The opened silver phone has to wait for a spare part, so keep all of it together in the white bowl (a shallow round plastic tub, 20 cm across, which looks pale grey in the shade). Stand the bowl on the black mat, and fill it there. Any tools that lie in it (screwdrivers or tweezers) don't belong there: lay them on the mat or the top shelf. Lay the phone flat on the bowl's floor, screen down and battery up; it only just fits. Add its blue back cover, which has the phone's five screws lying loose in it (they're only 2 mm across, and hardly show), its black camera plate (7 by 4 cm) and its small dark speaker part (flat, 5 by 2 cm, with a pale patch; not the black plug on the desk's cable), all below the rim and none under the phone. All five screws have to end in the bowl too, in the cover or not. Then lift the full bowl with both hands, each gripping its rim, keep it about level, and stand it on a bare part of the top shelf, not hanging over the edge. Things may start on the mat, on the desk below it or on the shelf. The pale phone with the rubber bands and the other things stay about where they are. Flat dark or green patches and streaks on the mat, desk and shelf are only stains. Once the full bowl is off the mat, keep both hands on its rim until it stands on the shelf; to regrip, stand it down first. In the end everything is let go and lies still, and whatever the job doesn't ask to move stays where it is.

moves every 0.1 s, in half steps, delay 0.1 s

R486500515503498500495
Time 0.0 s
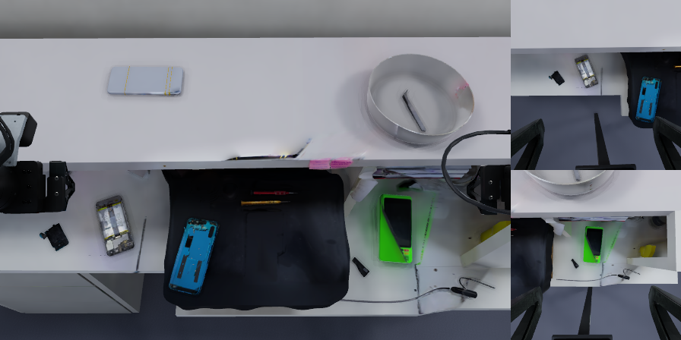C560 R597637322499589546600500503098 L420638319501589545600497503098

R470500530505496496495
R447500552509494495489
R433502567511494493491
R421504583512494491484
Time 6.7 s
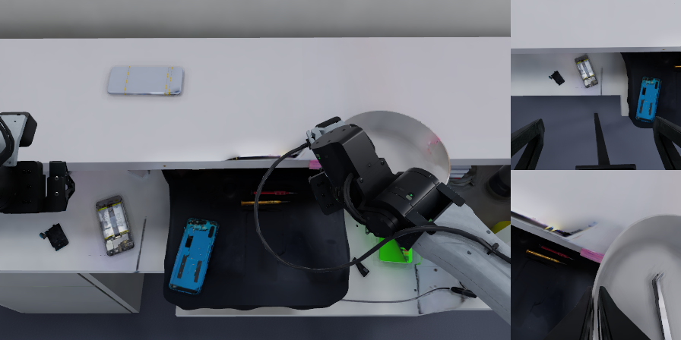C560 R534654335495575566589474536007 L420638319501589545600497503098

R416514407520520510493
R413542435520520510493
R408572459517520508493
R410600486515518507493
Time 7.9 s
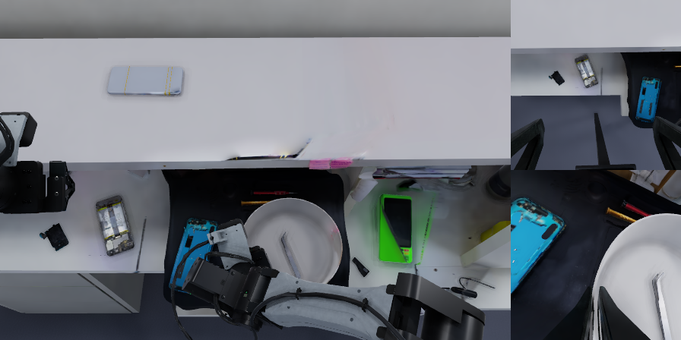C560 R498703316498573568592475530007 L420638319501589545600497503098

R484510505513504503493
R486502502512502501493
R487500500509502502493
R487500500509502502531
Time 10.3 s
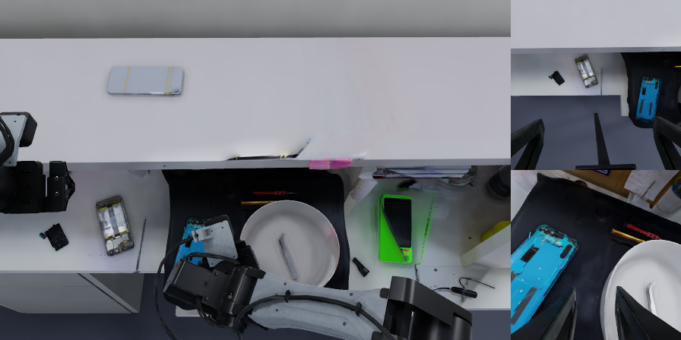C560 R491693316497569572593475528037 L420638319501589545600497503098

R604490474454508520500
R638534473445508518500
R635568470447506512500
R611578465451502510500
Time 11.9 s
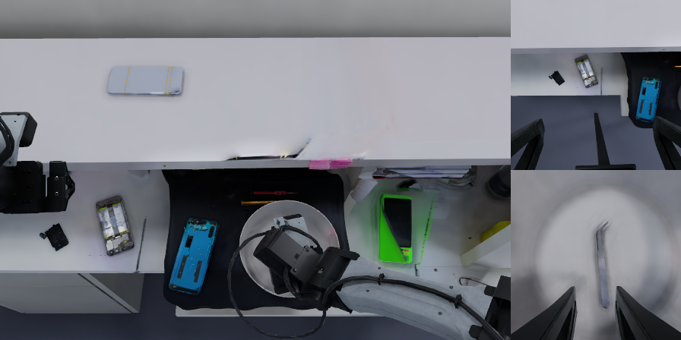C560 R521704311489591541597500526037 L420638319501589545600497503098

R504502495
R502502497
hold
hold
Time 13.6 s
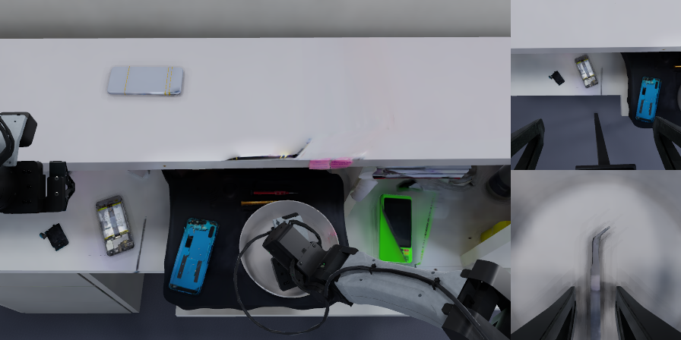C560 R522712315485591539593500536037 L420638319501589545600497503098

R501512498
R501512498497500498495
R501512498497500498495
R500512497497500498492
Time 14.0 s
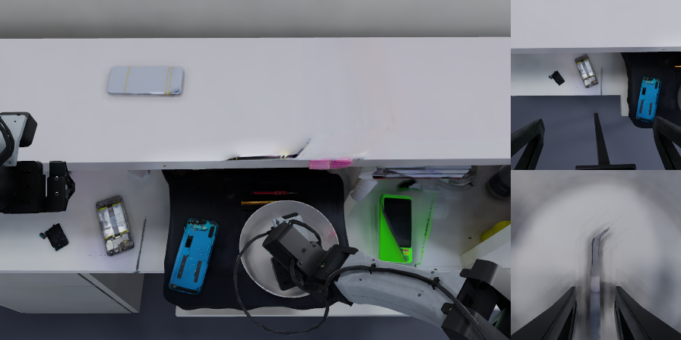C560 R522712315485590540593500536035 L420638319501589545600497503098

R500512497497500498492
R500512497497500498492
R501510496497500498492
R501510496497500498492
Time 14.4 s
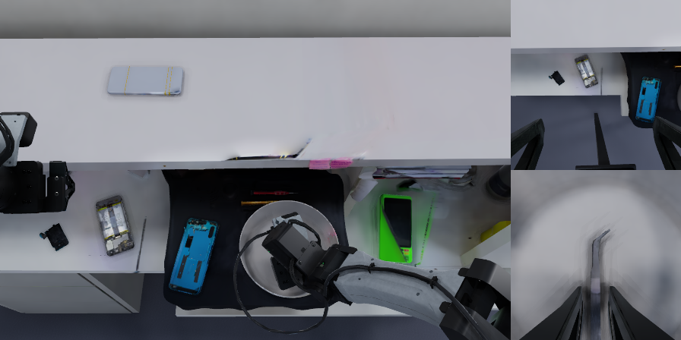C560 R522712316485590540593500536024 L420638319501589545600497503098

R501510496497500498492
R501510496497500498492
R504510495497500498493
R504508495497500498494
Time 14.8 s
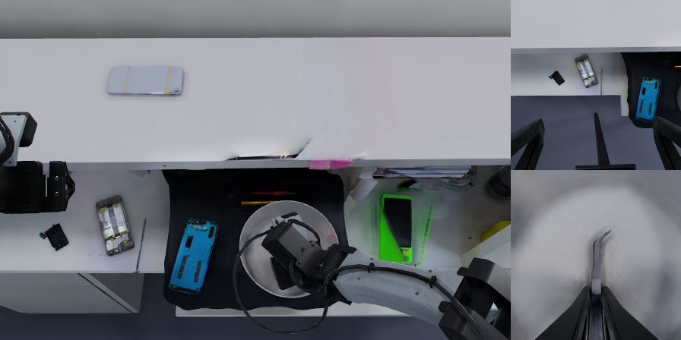C560 R521713316484590540593500536012 L420638319501589545600497503098

R504508495497500498495
R504508495497500498495
R504508495497500498495
R504508495498500496495
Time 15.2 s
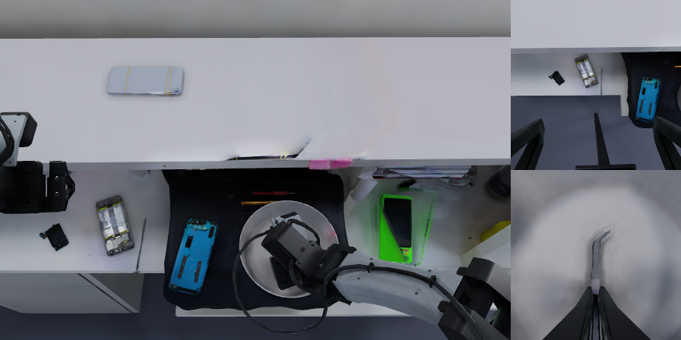C560 R521713316484591539593501536008 L420638319501589545600497503098

R504508495498500496506
R504508495
R504508495
R504508495
R504508495
R504508495
R504508495
R504508495
R492468504503500502500 L497524500500498500500
R482430514505500506500 L494550501498496499500
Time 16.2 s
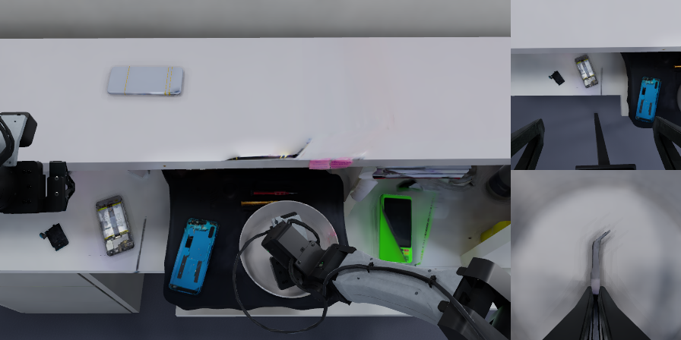C560 R521713316484591539593501536008 L420639320501589545600497503098

R490392523507500508500 L494586498497492500500
R495360536512500514500 L492604494497488500500
R504326551517500518500 L489626489496484502500
R516312555518500516500 L486642492496482502500
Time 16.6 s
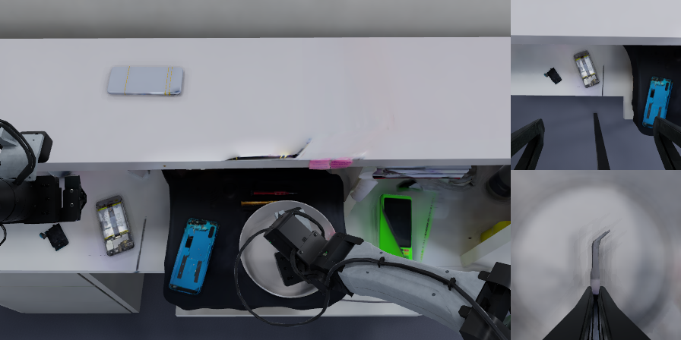C560 R525704316489593535594498535008 L419655321501590543600497506098

R524310554515498514500 L486652492494480501500
R530312553516496512500 L485656493492480501500
R533320566516496512500 L485654496492478501500
R538330575516494512500 L486658499492478501500
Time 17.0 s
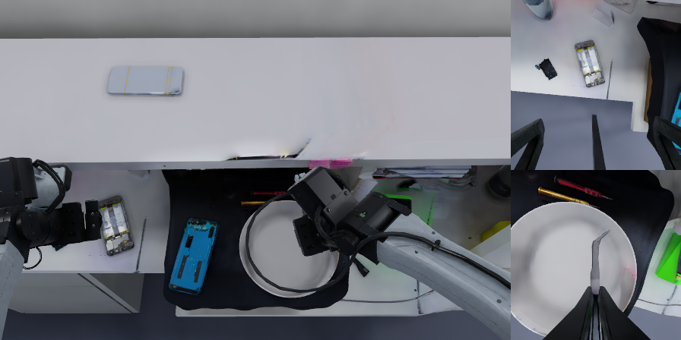C560 R532681323490593535594498533008 L417682322497591542599497514098

R545354598514494511500 L486664502487478500495
R549382614512492507500 L490666503486478499495
R549430626508490503500 L492662517486476499500
R548456631504488501500 L493660525484474501500
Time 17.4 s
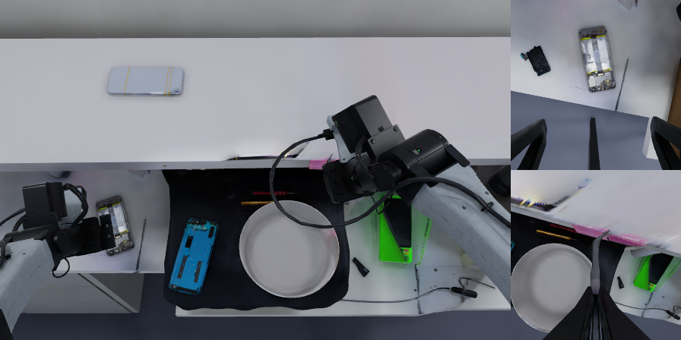C560 R541661340487592538595500531008 L415709325493592539597497525094

R545470631506488502500 L490644548486476502500
R542474632509488505500 L487628566489476501500
R533482611509488505500 L479582595498482503500
R526488594509490505500 L475546617506486505500
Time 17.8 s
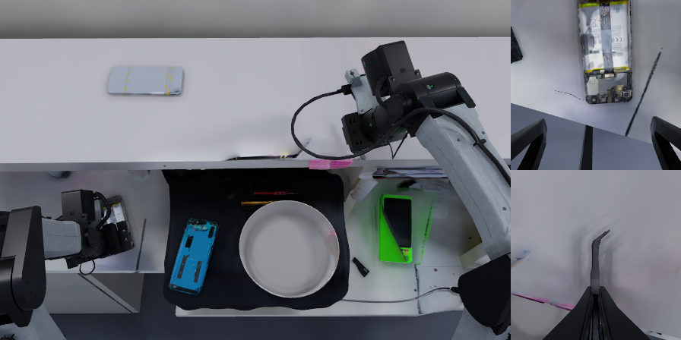C560 R551662363488593536595500531008 L415736330491596528594499535094

R514496564509490505500 L476518606508490506500
R506498545510492503500 L480510588506494505500
R498492526510494503500 L485504562505496504500
R495494516509496502500 L489502550
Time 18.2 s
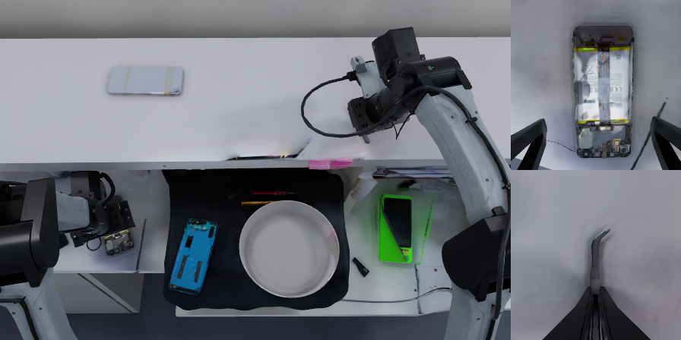C560 R555666373486592536594501534008 L411742345488595529592499539094

R497494510506498502500 L493500532
R499496504 L494498524
R500496500503498502525 L495496519
R500496500503498502525 L494496518
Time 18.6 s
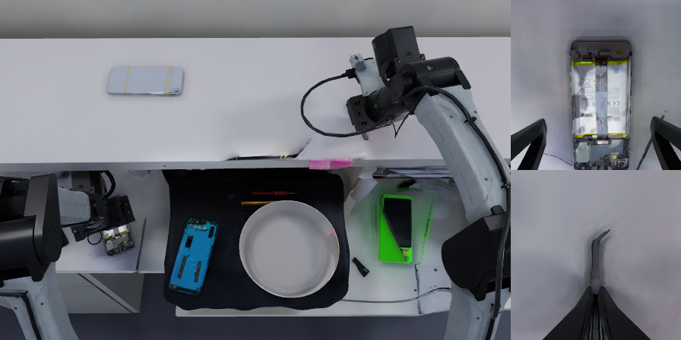C560 R554666375485591538594501535013 L411742347488595530592499539094

R502494497502500501514 L495496519
R506496495 L495496519
R506496495 L497496513
R506496495 L499498507
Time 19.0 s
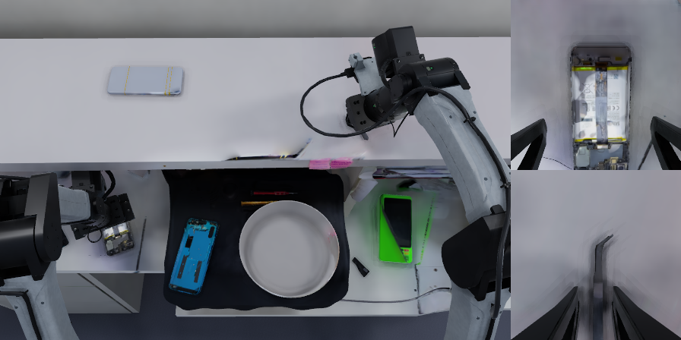C560 R553666376483591539593502536031 L410742349487594530592500540094

R506496495
R506496495
R506496495
R506496495
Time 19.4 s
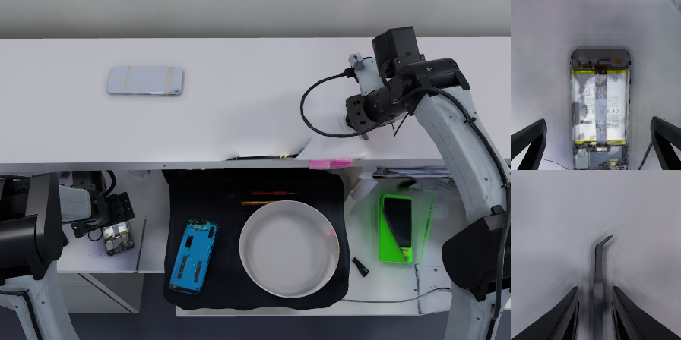C560 R553666376483591539593502536031 L410742350487594530592500540094

R506496495
R506496495
R506496495
R506496495
R506496495 L504524498500502500500
R506496495 L511548496500504500500
R505496494 L511556493
R506496495 L507550488
R506496495 L502534491
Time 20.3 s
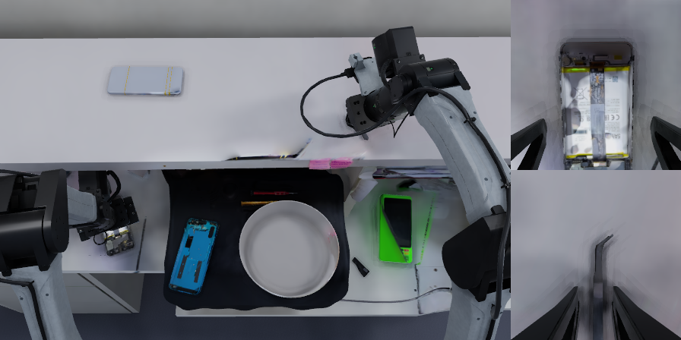C560 R553666376483591539593502536031 L411749350487594530592500539094

R506496495 L501524493
R506496495 L501520493
R505496496 L501522493
R505496496 L503520490
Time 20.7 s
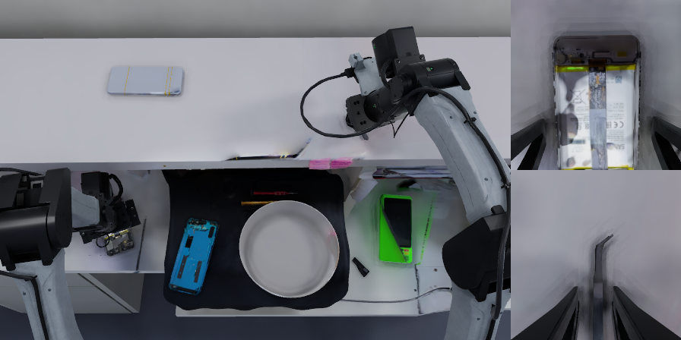C560 R553666376483591539593502536031 L411752350487594532592500539094

R505496496 L504520485
R505496496 L505520484494502498500
R505496496 L505520484494502498500
R505496496 L504520485494502498460
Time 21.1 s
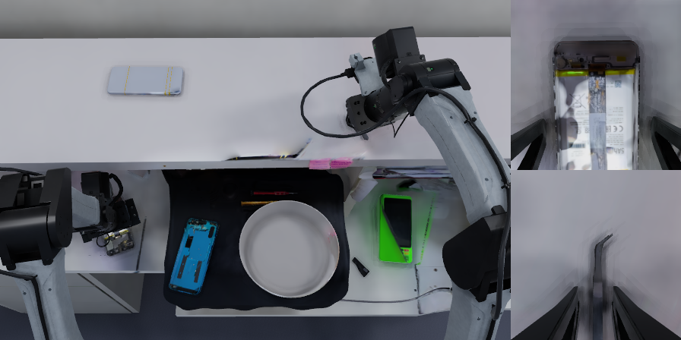C560 R553666376483591539593502536031 L411752351486593533592500539094

R502496497 L503520482494502498460
R501496498 L504520478494502498460
R500496500 L506520479492502497460
R500494500 L507520478492502497460
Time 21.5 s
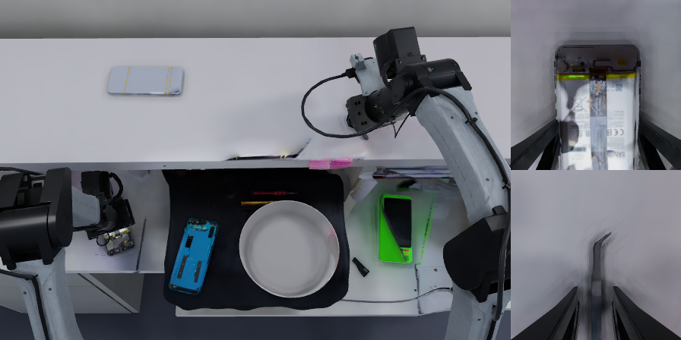C560 R554666375483591539593502536031 L411752351486593533592500539069

R500496500 L506520479494502498460
R500494500 L506520479494502498490
R500496500 L506520479492502497490
R500494500 L506520479492502497490
R500496500 L506520479494502498490
R499496502 L506520479494502498490
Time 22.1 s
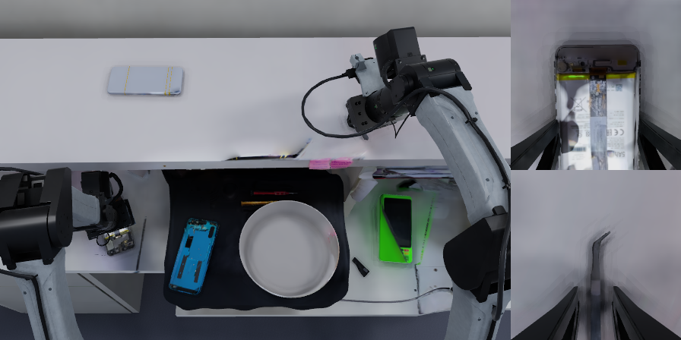C560 R554666375484591539594502535031 L411752351486593533592500539069

R497496500 L506520479492502497490
R498496499 L506520479492502497490
R497496500 L506520479494502498490
R497496500 L506520479494502498490
R497496500 L506520479492502497490
R497496500 L506520479492502497490
R497496500 L506520479494502498490
L506520479494502498490
L506520479492502497490
L506520479492502497490
L506520479494502498490
L506520479494502498490
R499496502 L506520479492502497490
L506520479492502497490
L506520479494502498490
L506520479494502498490
L506520479492502497490
L506520479492502497490
L506520479494502498490
L506520479494502498490
R507480488 L505492481495502496490
R514462473 L504464485
R519442459 L516438469497504498490
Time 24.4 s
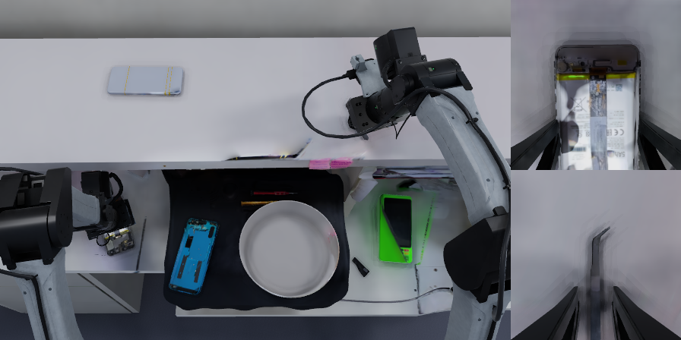C560 R554666374484592537594502535031 L411752351486594532592501539069

R522428456 L526414460501506498490
R524442440506494499500 L544390440508510499490
R524464430504488501500 L554374430513512500490
R530508396501480498500 L562370414513514500490
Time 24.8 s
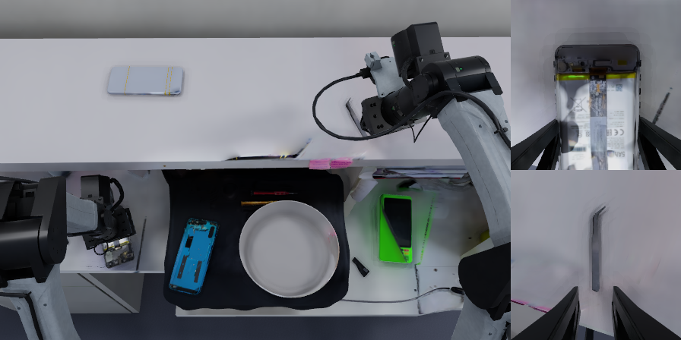C560 R558656365484591538594501535031 L416742340488596527593502536069

R532538378501472498500 L564376405513514500490
R532572368498468499500 L564382401511512499490
R531588372500468500500 L563384399511510499490
R530612384497470500505 L563388402513510500490
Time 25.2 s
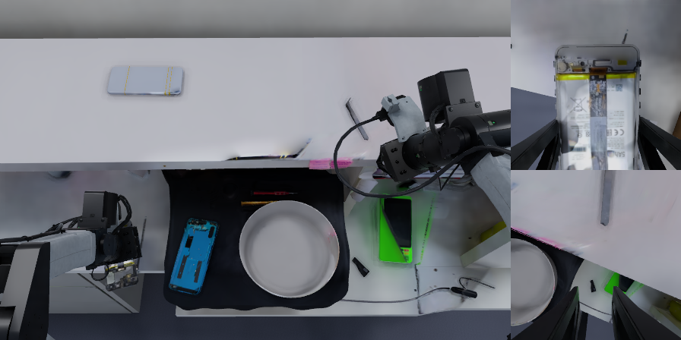C560 R564661345481591538590500544031 L428723321491596528597501526069

R529628391496470499505 L562390404514508501490
R526638401497472500500 L570396410514506501490
R525644406497472500500 L577402418513504500490
R522650416497474500500 L595410437514502498490
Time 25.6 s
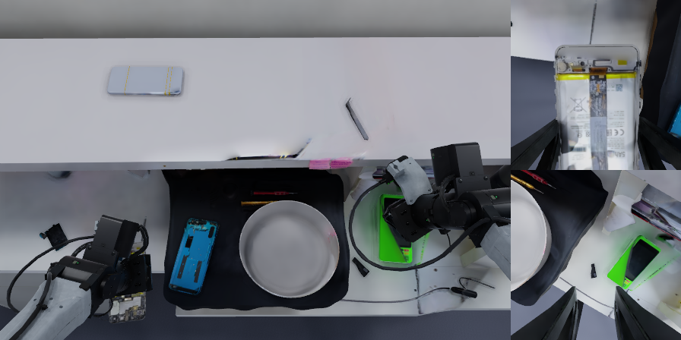C560 R570681327478591536584499554036 L441706302494596528599503514069

R520654425496476502500 L612404463519498495490
R514662440494478501500 L635410499523494493490
R509666449494478501500 L645424516520488490490
R503670464489480501500 L647450538516486492490
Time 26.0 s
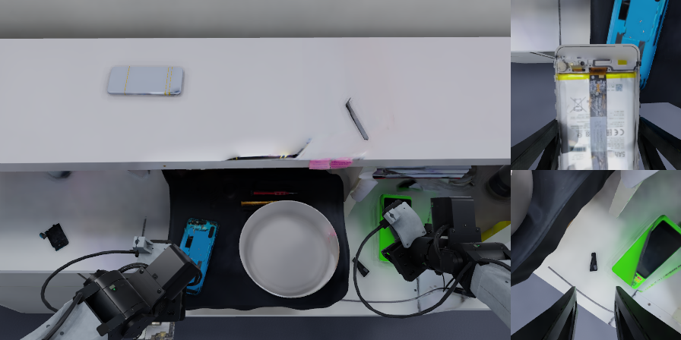C560 R574705319475589538580497560036 L462694293495595530600504501069

R500672467484484501500 L646466550515488491490
R495646481486488502500 L644480569513492493490
R493624482486490502500 L646486580512496491490
R493594487488494503500 L635494587511498493490
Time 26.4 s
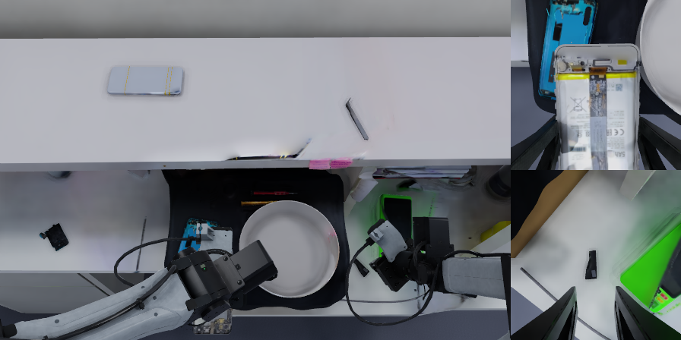C560 R575729321474590535576497565036 L487692300495595531600505503069

R493576489490494503500 L628498587511500493490
R492550501498496503500 L608498579511502493490
R492538504 L593496572511502493490
R491524495498496503500 L570490560509502495490
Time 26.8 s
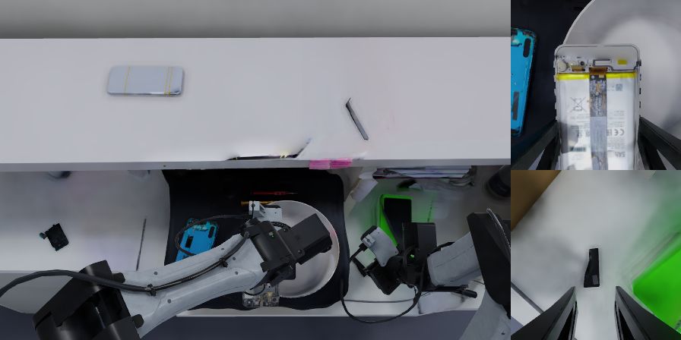C560 R575740321474591532576498565036 L508697312496595532600504503069

R492518491495496504500 L555486553509502495490
R492512491498496503500 L535482540508502496490
R493512489496496502500 L525482532507502498490
R494514485495496504500 L514478524507502498490
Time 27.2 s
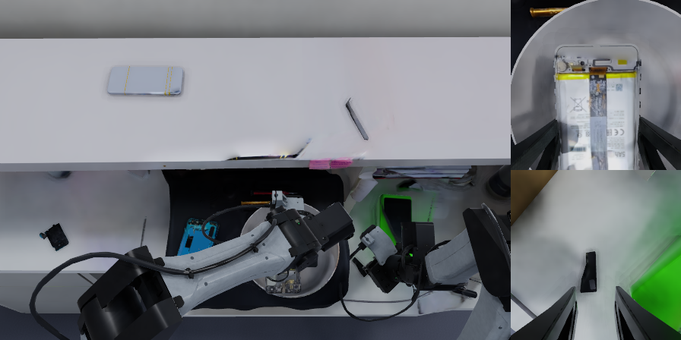C560 R575741322474591533576498565036 L517699318497594533600502502069

R494514485495496504500 L508478519507502498490
R494510488 L502476514507502498490
R496504495 L502476514507502498490
L502476514507502498490
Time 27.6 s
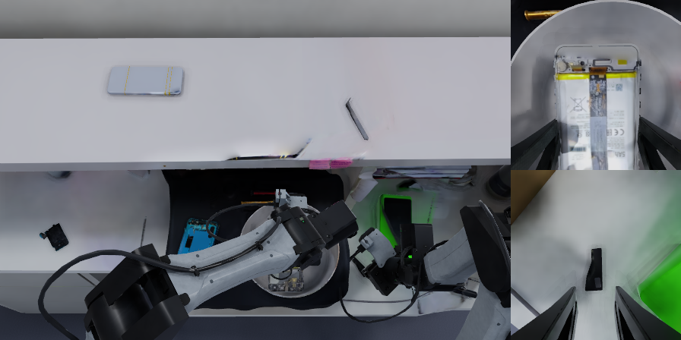C560 R574743320473591530575501566036 L518699319497594533600502502069

L501476516507502498490
L500478513507500498490
L499482512
L498484509
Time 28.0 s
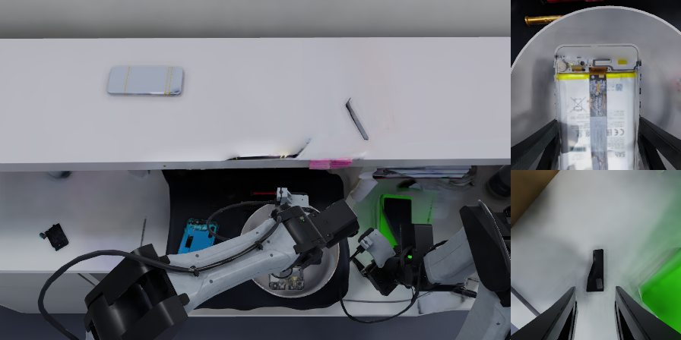C560 R574743320472591530574501567036 L519698319498594535600502501069

L499486507
L499486504
L499488504
L500488503
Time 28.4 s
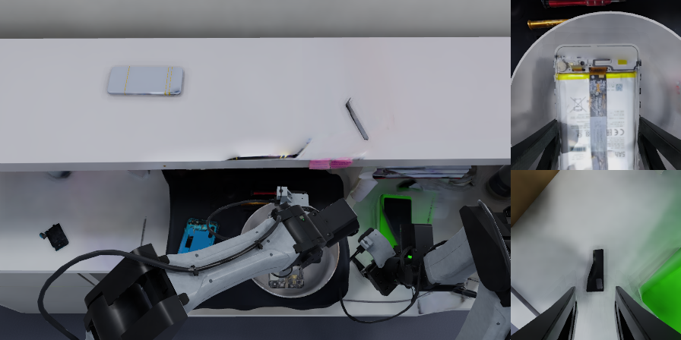C560 R574743320472591530574501567036 L518698320497593535600503501069

L502490501
L502490501
L500492500
L501496498
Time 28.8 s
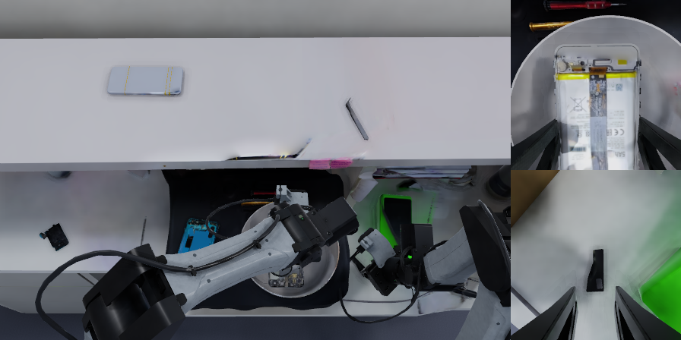C560 R574743320472591530574501567036 L518697320498593536600502501069

hold
hold
hold
L502520504
L502538507
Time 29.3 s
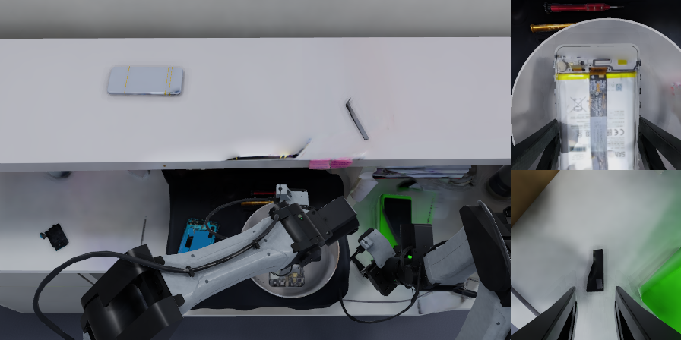C560 R574743320472591530574501567036 L519696321499593536600501501069

L502558507
L491580498495500506490
L485602491493502512490
L483616489491502515490
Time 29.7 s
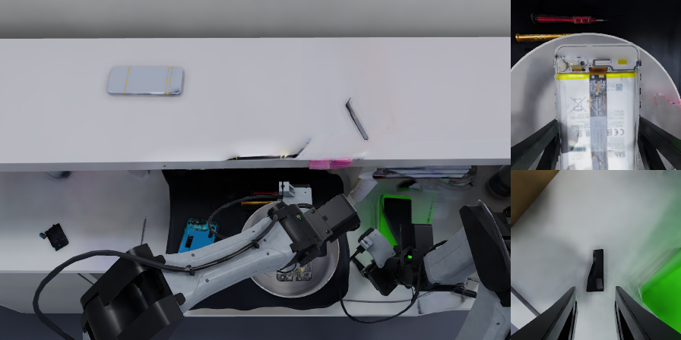C560 R574743320472591530574501567036 L522697324505591541600494502069

L485610491489502517490
L485598491489502517490
L483578489491502515490
L481564488492502514490
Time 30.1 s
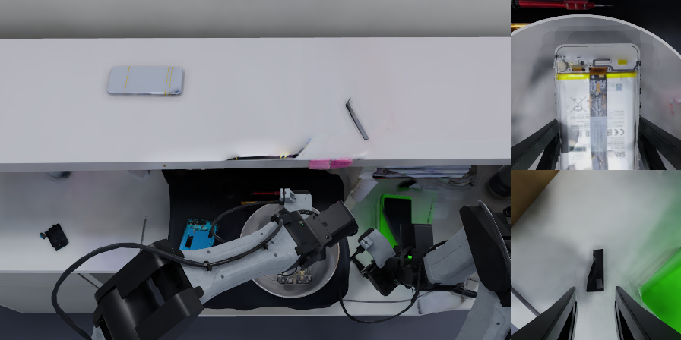C560 R574743320472591530574501567036 L523705324504592540600495501069

L481558488492502514490
L481556488492500514490
L481556488493500512490
L481554488493500512490
L483546489493502509490
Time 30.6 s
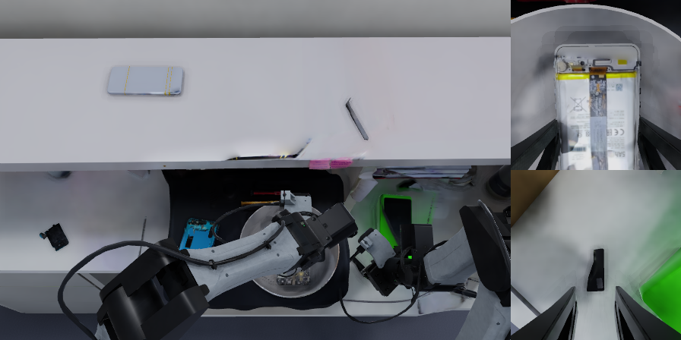C560 R574743320472591530574501567036 L523708324502592539600497501069

L487530490494502508490
L492514494
L497504498
hold
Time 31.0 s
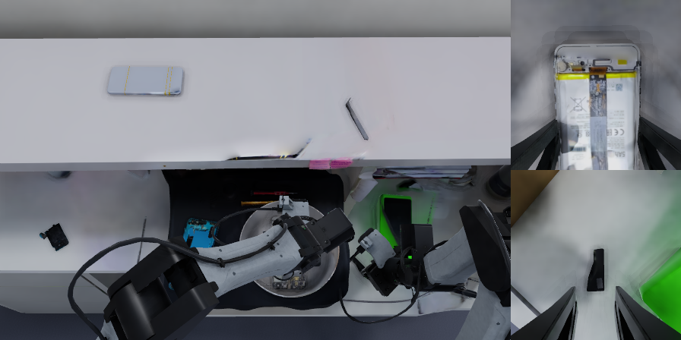C560 R574743320472591530574501567036 L521712323499593537600501501069

hold
hold
L498502499500500500515
L498502499500500500515
L500500497500500500513
